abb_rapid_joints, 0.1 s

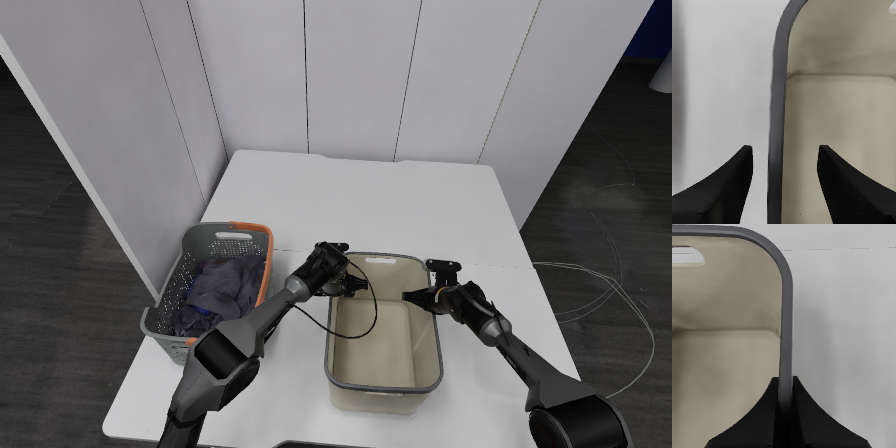R joints 19 99 -73 -14 37 29, 432 -192 187, 54 7 -84, 0 -100 -8, 5. L joints -33 123 -114 8 69 -39, 433 45 190, 33 -5 -94, 2 -100 6, 47. Camera -66 24 938, 70 3 -71, 8 -100 3
T_ROB_R: MoveAbsJ [18.9,99.3,-73.5,-14.3,36.6,29.4], vmax, fine, tool0;
T_ROB_R: g_MoveTo 5.3;
T_ROB_L: MoveAbsJ [-33.3,122.5,-114.4,8.3,69.2,-38.9], vmax, fine, tool0;
T_ROB_L: g_MoveTo 46.5;

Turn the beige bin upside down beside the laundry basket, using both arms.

T_ROB_R: g_MoveTo 0.0;
T_ROB_L: MoveAbsJ [-33.0,123.0,-115.3,8.4,69.1,-38.6], vmax, fine, tool0;
T_ROB_L: g_MoveTo 36.8;
